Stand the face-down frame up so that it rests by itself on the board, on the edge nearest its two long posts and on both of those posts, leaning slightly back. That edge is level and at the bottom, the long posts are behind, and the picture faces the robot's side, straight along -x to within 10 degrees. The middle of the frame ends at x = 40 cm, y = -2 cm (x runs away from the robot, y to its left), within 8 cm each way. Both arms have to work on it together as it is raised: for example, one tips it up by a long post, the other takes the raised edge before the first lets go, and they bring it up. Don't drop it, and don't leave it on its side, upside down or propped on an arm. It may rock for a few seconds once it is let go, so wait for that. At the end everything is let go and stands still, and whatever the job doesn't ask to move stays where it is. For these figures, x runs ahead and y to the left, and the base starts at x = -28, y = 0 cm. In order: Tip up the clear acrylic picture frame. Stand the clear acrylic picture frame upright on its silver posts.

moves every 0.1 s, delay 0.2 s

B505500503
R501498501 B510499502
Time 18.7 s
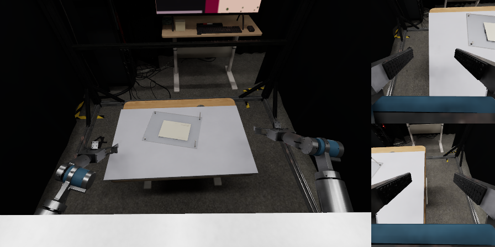C550 R606685398501567575600500498093e608638254 L401699380498568574600501501093e398640235 E500550

R501498502 B514499501
B518499500
B519499500
B519498500
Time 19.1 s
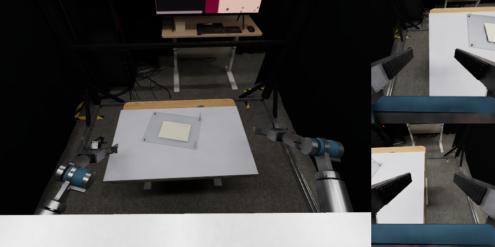C550 R606685398501567574600500498093e608638253 L401699380498568574600501501093e398640235 E500550

B519498500
B518498500
B518498500
B518498500
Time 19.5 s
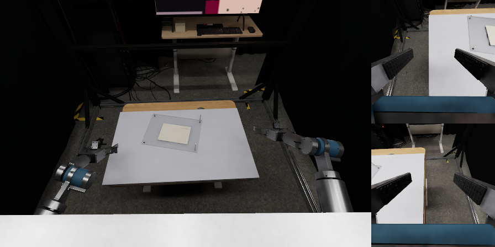C550 R607685398501567574600500498093e608638253 L401699380498568574600501501093e398640235 E500550

B519498500
B519498500
B519498500
B519498500
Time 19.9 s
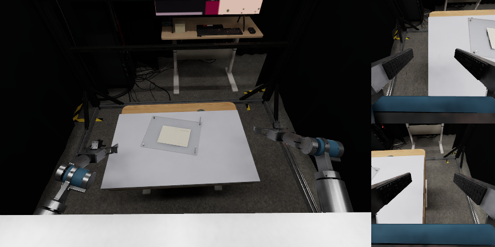C550 R607685398501567574600500498093e608638253 L401699380498568574600501501093e398640235 E500550

B519498500
B519498500
B519498500
B518498500
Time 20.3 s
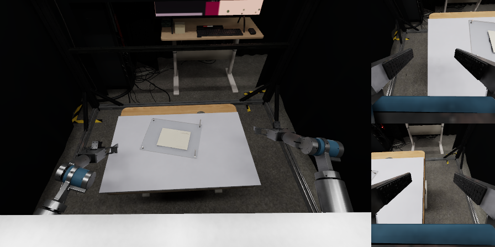C550 R607685398501567574600500498093e608638253 L401699380498568574600501501093e398640235 E500550

B518498500
B518498500
B519498500
B519498500
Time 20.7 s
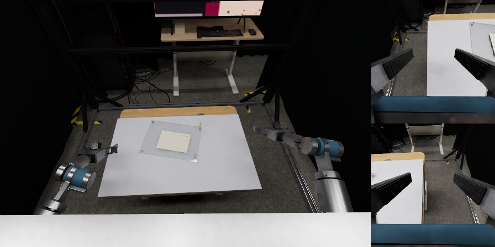C550 R607685398501567574600500498093e608638253 L401699380498568574600501501093e398640235 E500550

B519498500
B519498500
B518498500
B518498500
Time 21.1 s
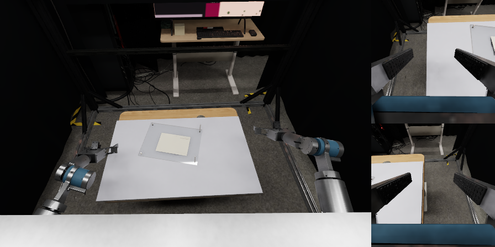C550 R607685398501567574600500498093e608638253 L401699380498568574600501501093e398640235 E500550

B518498500
B519498500
B519498500
B519498500
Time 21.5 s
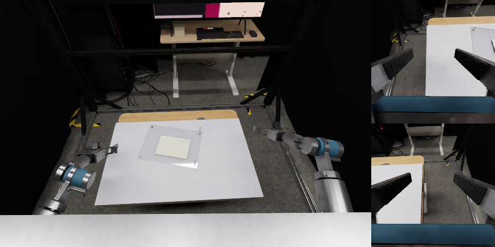C550 R607685398501567574600500498093e608638253 L401699380498568574600501501093e398640235 E500550

B519498500
B519498500
B519498500
B519498500
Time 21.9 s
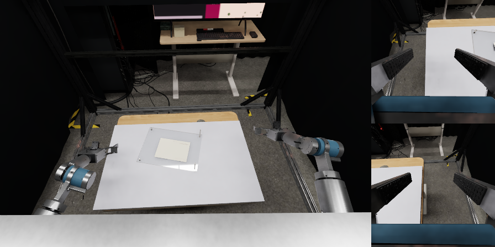C550 R607685398501567574600500498093e608638253 L401699380498568574600501501093e398640235 E500550

B518498500
B518498500
B518498500
B519498500
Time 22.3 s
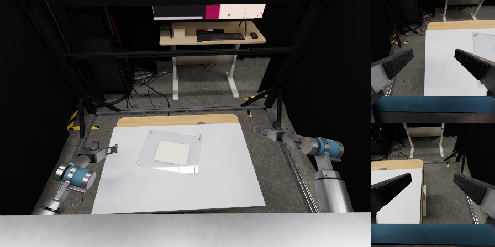C550 R607685398501567574600500498093e608638253 L401699380498568574600501501093e398640235 E500550

B519498500
B519498500
B519498500
B519498500
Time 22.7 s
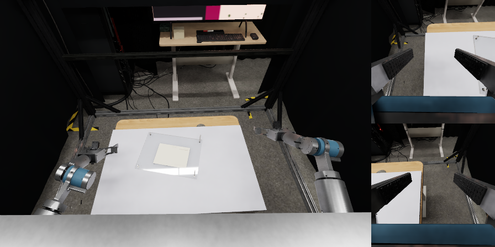C550 R607685398501567574600500498093e608638253 L401699380498568574600501501093e398640235 E500550

B518498500
B518498500
B518498500
B519498500
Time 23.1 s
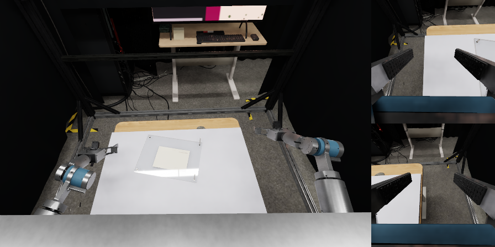C550 R607685398501567574600500498093e608638253 L401699380498568574600501501093e398640235 E500550

B519498500
B519498500
B519498500
B519498500
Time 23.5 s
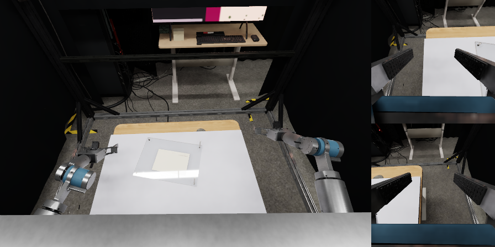C550 R607685398501567574600500498093e608638253 L401699380498568574600501501093e398640235 E500550

B519498500
B519498500
B514498500
B508498500
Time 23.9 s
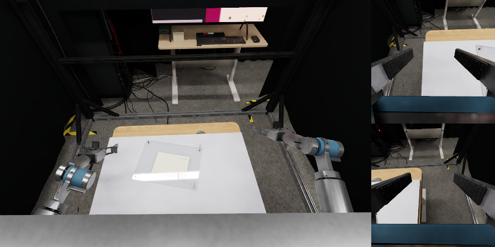C550 R607685398501567574600500498093e608638253 L401699380498568574600501501093e398640235 E500550

hold
hold
hold
hold
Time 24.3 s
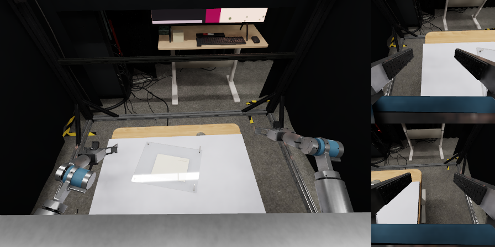C550 R607685398501567574600500498093e607638253 L401699380498568574600501501093e397640236 E500550

R491501492498503501500 L502494496496502498500
R481502484496505503500 L504487491493504496500
R468503475493508504500 L507477486488506494500
R459504467490511505500 L510472482484508492500
R455503465490511505500 L511468482484510492500
R455503465490512505500 L511470481484510492500
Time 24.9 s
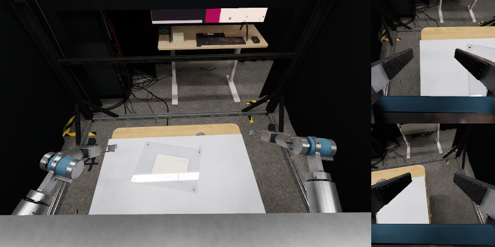C550 R595686387507574566599505485093e595638252 L405690374512579560599491493093e386637244 E500550

R455504465490512506500 L510470481484509492500
R455504465490511506500 L511470480483509492500
R455504465490511506500 L512470480483509492500
R455504466490511506500e477493504 L512470480484509492500
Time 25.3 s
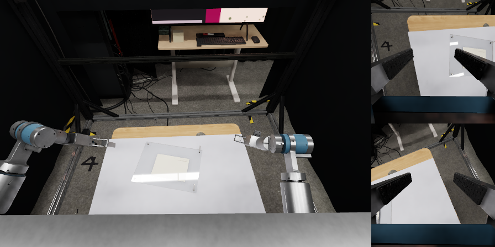C550 R576688372511585552593509466093e577636252 L410678365529589535595475483093e374628262 E500550

R455503466490511505500e484494506 L512472479484509491500
R457504465490511505500 L512473478484509491500
R456504465490512505500 L513474478484509492500
R456504465490512505500e484492506 L513474477483509492500
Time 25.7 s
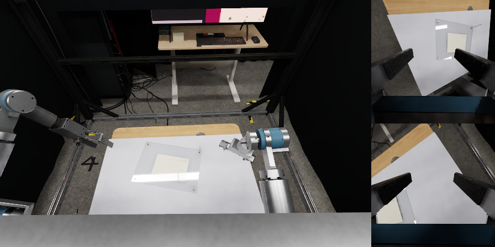C550 R559689358511591539586511450093e567633253 L415668356543590511589460479093e371619277 E500550

R455504465491511506500e490494507 L513475477483509491500
R458504466491510506500 L514475476484509491500
R456504466490511506500 L514476475484509492500
R455505465490512506500e486491506 L514477475484509492500
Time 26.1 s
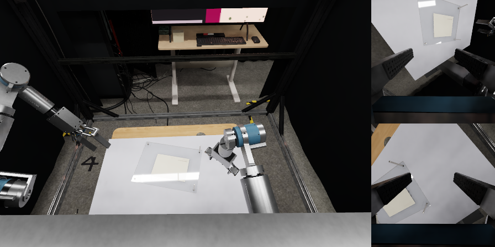C550 R538692341508597521572509431093e558629255 L421656344554581478579442481093e372608291 E500550

R455505465490511506500e499497511 L514478475484509491500
R457505466490510505500 L514479475483509491500
R467504474493508504500 L511485481487507494500
R477502482495505503500e503500507 L508489487492505496500
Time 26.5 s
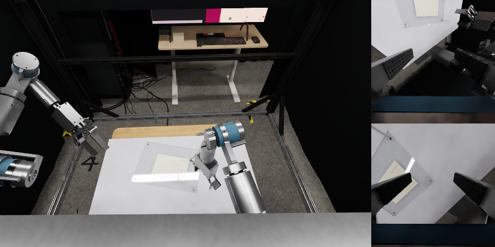C550 R521694327503600506559503419093e553626256 L426648334559567455569429486093e376601299 E500550

R489501492497503501500e504501507 L504494494496502498500
R498501499 L501499499
hold
hold
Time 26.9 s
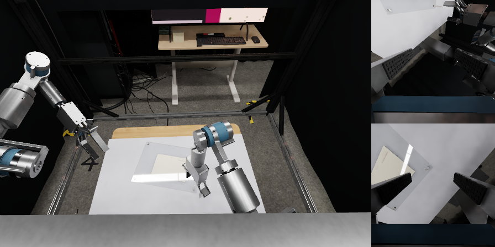C550 R513694321500600500553500415093e553625259 L429644329559558444565425490093e379597303 E500550

hold
R501506506500500501469
R501511513500499501469
R501519512501499500460
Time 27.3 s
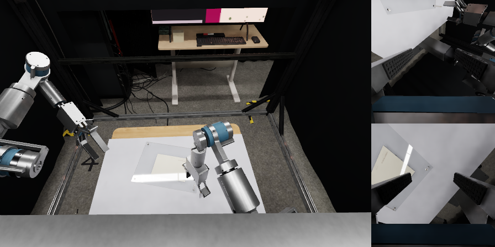C550 R513695322500600500553500415083e554625260 L429644329559558444565425490093e379597303 E500550

R501526509501500500467e518506513
R501530504500500500477e521507514
R502530504500500500492
R501522502
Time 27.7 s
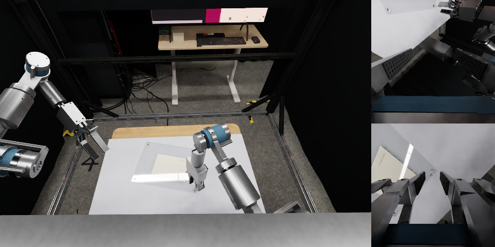C550 R513704325499600500553501415032e558626263 L429644329559558444565425490093e379597303 E500550

R500514500
R500507500500500500472e507502506
R500501500500500500472e507501506
R501500500500499500486
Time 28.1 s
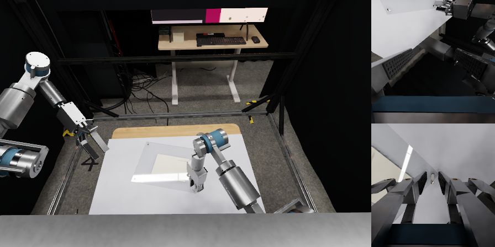C550 R513713326499600500553500415015e561628265 L429644329559558444565425490093e379597303 E500550

R500500500500500500495
R500500500500500500495
R500501500500500500495
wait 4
R500494499501500503495 L500500500500500500480
R500488498501500506495 L500500500500500500480
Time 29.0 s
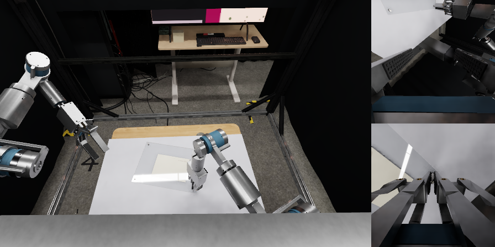C550 R513713326499600500553500415006e563629264 L429644329559558444565425490093e379597303 E500550

R498492490502500512495 L501500500500500500486
R496497483503500516495e535523470
R495501475503499517495e537522464
R493501472503500517495
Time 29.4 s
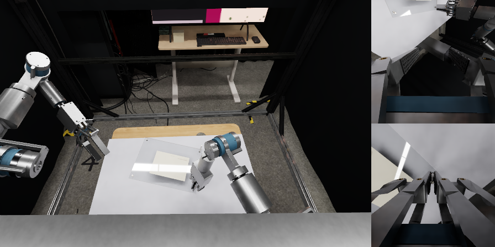C550 R512709323486599503552510415006e569633258 L429644329559558444565424490071e379597303 E500550

R492502469502500517495 L503503501
R492502470502500517495 L507507502
R493503470503500517495 L514514504
R492502470503500517495 L521519506500501500500
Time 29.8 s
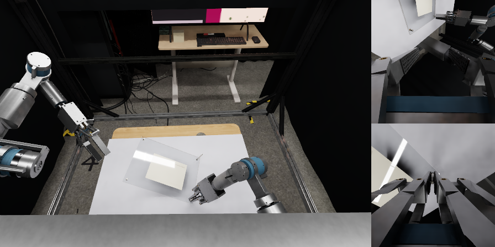C550 R509709309458590507547528416006e584640236 L430645329559558444565424490071e381597304 E500550

R492504469502500517495 L525523507
R491505469503500517495 L528525508499501500500
R494505478502500510495 L521519505
R497505487500500504495 L514511504
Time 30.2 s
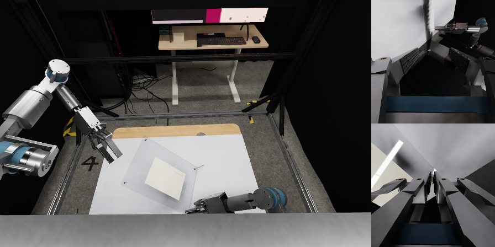C550 R505710299438578510539542418006e592639220 L439654332559558443564424490071e386596306 E500550

R498503495 L507506502
hold
hold
hold
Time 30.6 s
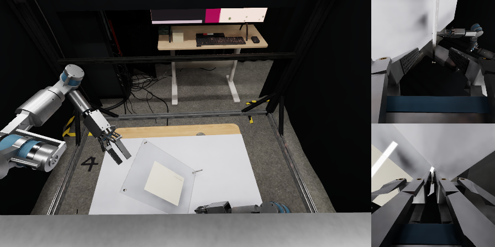C550 R504711295433573512537546419006e595638213 L444658333558557443564424490071e391593309 E500550

L504504500500501500491
L508508500500501500491
L512510499500500500480
L514512499500500500486
L515513499499501500478
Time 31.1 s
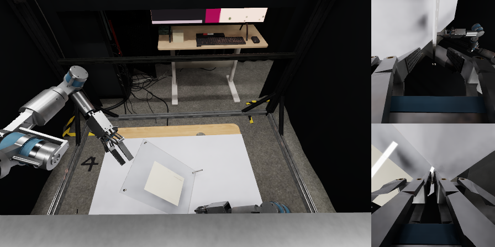C550 R504711294433573512536546419006e595638213 L447661333558557442564424489057e395591311 E500550

L515514498499501500486e520481512
L512509500500500501485e514487507
L508507500500500500493
L504503500499500500469
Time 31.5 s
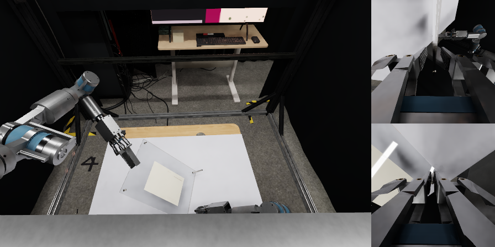C550 R504711294433573512536546419006e595639213 L453666332557557441564424489031e400588314 E500550

L501500500499501500473
R501502500e500497500 L500501500500501500487e501496501
Re500493500 L500500500499499501495
Re500493501 L500501500499499501495
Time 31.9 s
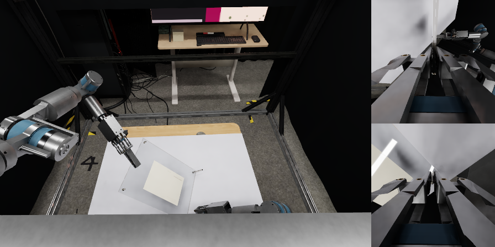C550 R504709294433573511536546419006e595638213 L454665332557557441563424487006e402585315 E500550

R500498500e500493501 L500500500499499501495
Re500493501
Re500492501
Re501493501
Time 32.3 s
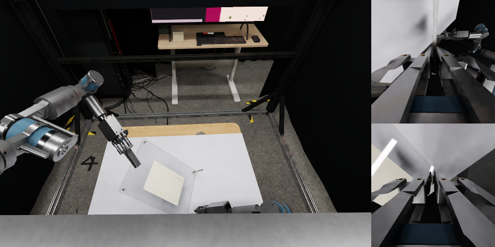C550 R504709294433573511536546419006e595638212 L454665332556557440564424488006e402584315 E500550

Re501493501 Le502496498
Re500493501
Re500493501
Re501493501
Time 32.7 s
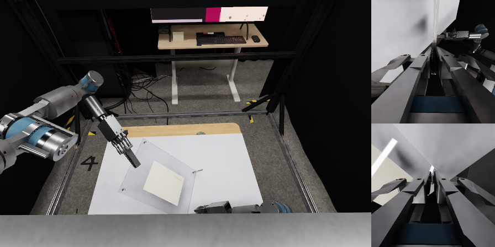C550 R504709294433573511536546419006e595638212 L454665332556557440564424488006e402583316 E500550

Re501493501
hold
hold
R501498500500500503495 L505493498501500503495
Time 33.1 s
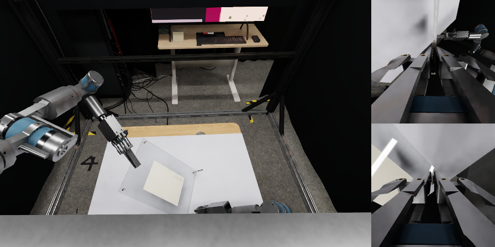C550 R504709294433573511536546419006e596637212 L454665332556557440564424488006e403581316 E500550

R501497500501500506495 L510486497502500506495
R502494500502500509495 L518475495503499509495e565402515
R503494499503500512495 L524467493504499513495e585416501
R504493500503501514495 L529466495505500514495
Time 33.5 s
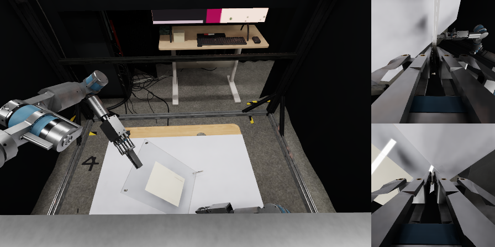C550 R504711293427567511533550420006e598637211 L458663331552562442570430488006e416569318 E500550

R504494500503500514495 L531468496500501513495
R503496501501500508495e497472508 L519482498500501507495e508470497
R501497501e493468510 L503493498503501502494e496469501
R500497501e493468511 L500495497505499502494e496469501
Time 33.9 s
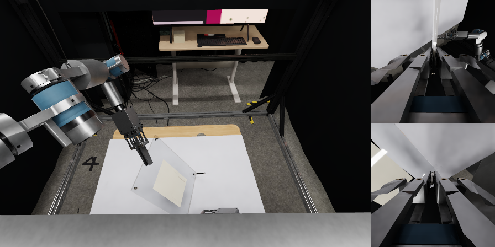C550 R505712293417554514525558422006e601637210 L468655329541571442580442486007e439553316 E500550

R501495501501500506495e494469517 L513486497500500506495e494471501
R501495500501500506495e494469518 L513487497500501506495e494472501
R501496502e494469517 L503494498503500501495e496470500
R500497501e493469518 L500495496506499501495e497469500
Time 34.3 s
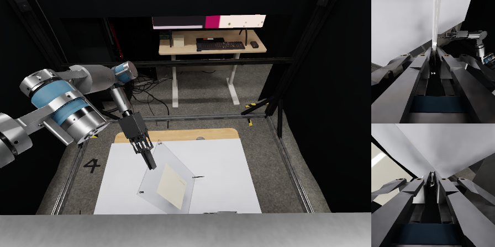C550 R506722292414549514522560423006e597638214 L472663328537573442584447486006e437555316 E500550

R501494501501501507495e492470530 L514486496501501506495e495475500
R501494501501501507495e493470533 L514487496501500506495e496475499
R500496502e494469531 L502494500505500501495e499470500
R499497501e494468533 L498496497506499501495e499468500
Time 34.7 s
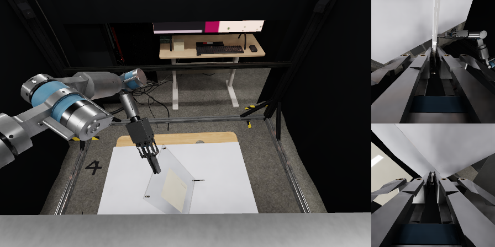C550 R507733292411543515518563424006e594640224 L476671327532576443586452485006e435558316 E500550

R500496502501500505527e493466559 L511491496503500506495e498476498
R501496502501500505527e493463572 L511490495505499506495e498475498
R499494504499501505520e498464588 L515489496503503504500e501485497
R496495499500500504500e505476566 L512491496501502504500e501493497
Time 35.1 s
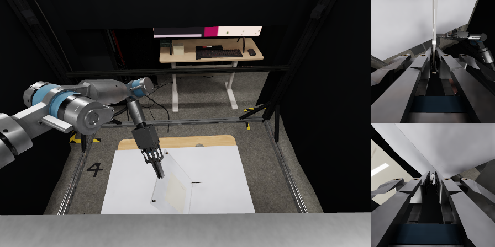C550 R508743293410541516516564425028e591641238 L479679326529579446590458487005e435562316 E500550

R499495503e498489534 L504496500502503499500
R501499503e491497512
Re491497507
Re492497507
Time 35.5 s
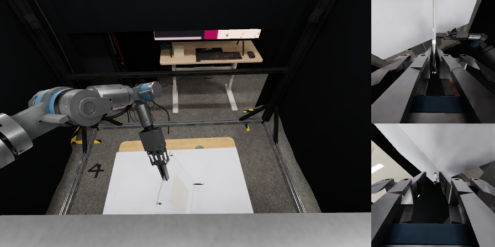C550 R507745293409537516513565425031e592638254 L482681325525580446591462486005e435563315 E500550

Re493497506
Re493497506
Re493497506
Re493497506
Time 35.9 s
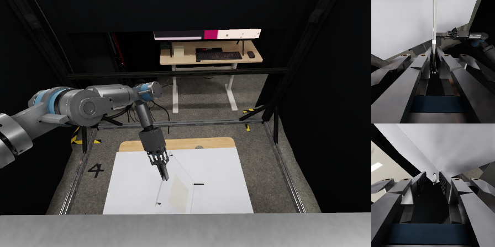C550 R508746293409537516513565425031e592638254 L482681325525580446591461485005e435563315 E500550

Re493497506
R510495498500500500519 L511494502501500504496
R520491496500500500519 L522490505502500508496
R533485490500499500512 L527488499502493510496
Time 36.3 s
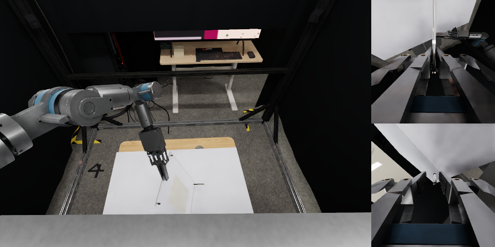C550 R508745294409537516513565425034e593638252 L483680325524581446591462485005e436563315 E500550

R544478491 L527487493502485514496
R548473493 L518489493502484510496
R548471493 L514491493501481507496
R548470493 L510493497501480507496e452506511
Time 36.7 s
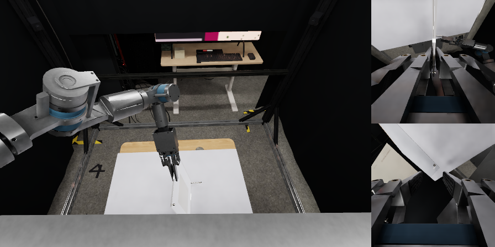C550 R525743290408537515513565425049e600641240 L495682323519585450598479501005e435571313 E500550

R546471490 L509494504501481505496e468504506
R541473493 L509497503500480505496
R537475494 L510497503499481505496
R529479495 L510497507498481505496
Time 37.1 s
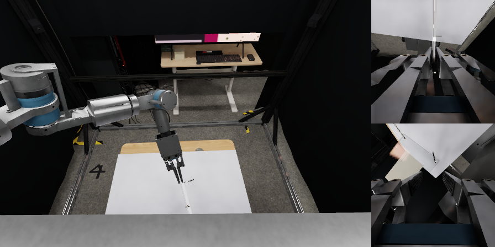C550 R545731288408537516513565425049e609639228 L499681322524587457594490533005e422572315 E500550

R522484496 L509498509498480505496
R511491498 L507499512498480505496e491508499
R501497499 L506499514497480504496e493509499
L504500515497480504496
